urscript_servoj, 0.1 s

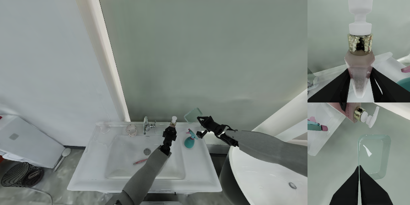R joints -54 -74 90 113 47 -20 6, 580 -258 469, 84 36 -40, 11 60 79, 2. L joints 8 7 -42 -74 14 -7 -17, 611 -101 290, 92 -36 -14, -37 -93 0, 42. Torso joints -112. Base. Camera 159 58 1039, 71 -1 -71, 0 -100 1
servoj([-0.9442, -1.2832, 1.5627, 1.9698, 0.8219, -0.3419, 0.1029]) # right
rq_move(249) # right
servoj([0.1473, 0.1234, -0.7403, -1.2884, 0.2375, -0.1187, -0.2959]) # left
rq_move(137) # left
set_torso([-0.112])
set_base([0.000, 0.000, 0.0000])

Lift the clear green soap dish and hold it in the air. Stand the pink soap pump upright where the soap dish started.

servoj([-0.9399, -1.2927, 1.5826, 1.9698, 0.9098, -0.3643, 0.0924]) # right
rq_move(255) # right
servoj([0.1794, 0.0951, -0.7424, -1.2198, 0.2378, -0.1304, -0.2816]) # left
rq_move(198) # left
set_base([0.000, 0.000, 0.0003])
